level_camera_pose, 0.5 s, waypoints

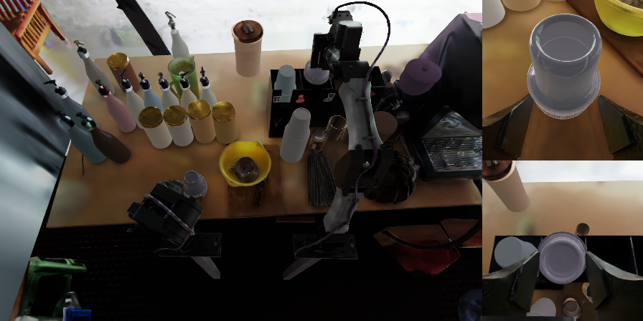R 259 631 725, -2 40 92, 100 0 2, 61. L -204 947 378, 47 26 84, 88 -1 -48, 87. Camera 986, -1 88 48, 100 2 0
R565658431498540592600500502061 L449737345547526584588499452087

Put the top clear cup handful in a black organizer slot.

R565664432498545589600500502054 L448737344546527585588499452087
